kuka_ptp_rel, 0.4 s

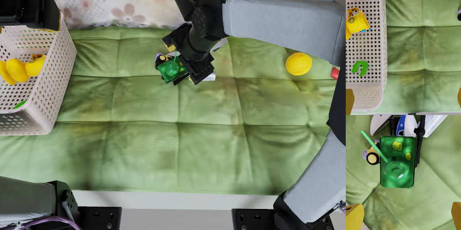R joints 30 99 76 -38 0 79, 369 -14 130, 43 24 -87, -64 -60 -49, 79. L joints 13 78 97 -83 7 11, 281 275 298, 46 -1 -89, 1 -100 2, 93. Camera -76 1 547, 56 2 -83, 2 -100 -1

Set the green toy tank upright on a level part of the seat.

R: PTP_REL {A1 0.64, A2 2.12, A3 0.27, A4 2.07, A5 0.26, A6 1.75}
R: GRIP(79.0)
